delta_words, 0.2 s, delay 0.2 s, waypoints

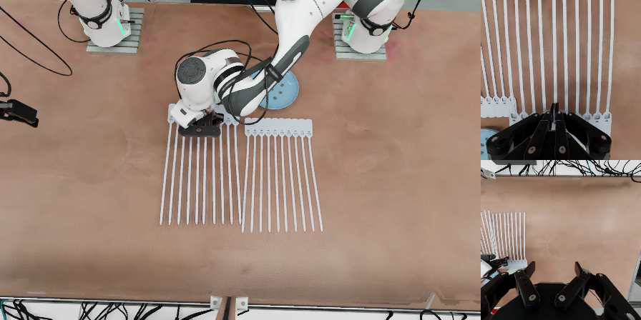R -497 614 289, 0 100 9, -100 -1 5, 89. L -107 939 433, -1 100 3, -100 -1 2, 6. Camera 1022, 1 95 31, 100 -1 0

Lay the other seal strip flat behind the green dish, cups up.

R right 0 L left 8 down 45 near 17 tipnear 2 ccw 3 tipright 1 close 6
